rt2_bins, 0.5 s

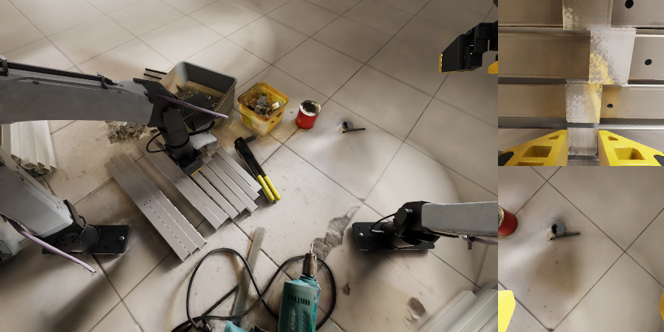R 267 -448 317, 49 -2 -87, -3 -100 1, 94. L 203 159 35, -1 1 -100, -71 -70 0, 18. Camera -77 -4 552, 47 -2 -88, -1 -100 2

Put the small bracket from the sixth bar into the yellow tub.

0 128 128 128 128 128 128 0 142 111 169 100 102 128 220
